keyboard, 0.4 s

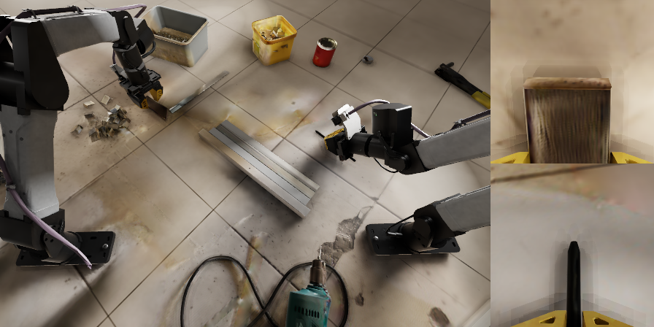R 254 536 378, -47 64 61, 79 -1 61, 6. L -307 533 521, -2 100 -4, 63 4 78, 34. Camera 552, 1 88 48, 100 -1 0

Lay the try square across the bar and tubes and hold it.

R> z13 L> f1 s1 z15
